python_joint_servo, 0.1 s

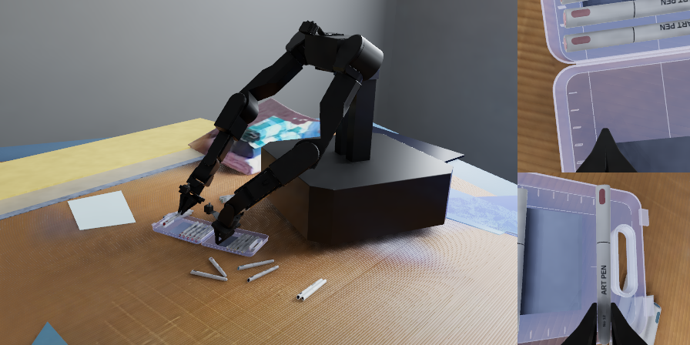R joints -49 5 114 -22 -68 -3 6, 569 -127 54, 60 15 -79, 65 -67 37, 11. L joints 33 -4 -32 26 -5 -30 -20, 483 96 15, 30 -31 -90, -79 -61 -6, 0. Camera 908 1682 881, -32 -88 -34, -94 35 0
right.servo_j([-0.847, 0.085, 1.989, -0.383, -1.182, -0.050, 0.108])
right.gripper.move(0.011)
left.servo_j([0.570, -0.070, -0.557, 0.446, -0.084, -0.520, -0.355])
left.gripper.move(0.000)

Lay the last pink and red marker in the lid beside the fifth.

right.servo_j([-0.838, 0.075, 1.994, -0.357, -1.177, -0.042, 0.103])
right.gripper.move(0.000)
left.servo_j([0.571, -0.066, -0.555, 0.428, -0.082, -0.519, -0.377])
